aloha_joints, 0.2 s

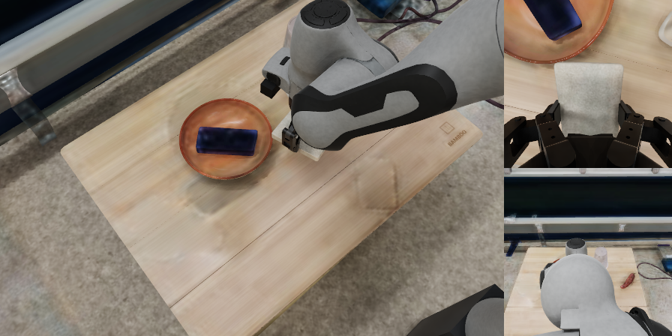R joints 0 12 4 -133 -2 145 -54, 527 38 112, 2 0 -100, 25 -97 1, 63. Camera 213 420 890, 37 -29 -89, -64 -77 -2
[0.006, 0.203, 0.066, -2.313, -0.030, 2.527, -0.942, 0.74]

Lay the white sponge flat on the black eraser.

[0.015, 0.432, 0.139, -2.003, -0.075, 2.431, -1.214, 0.74]
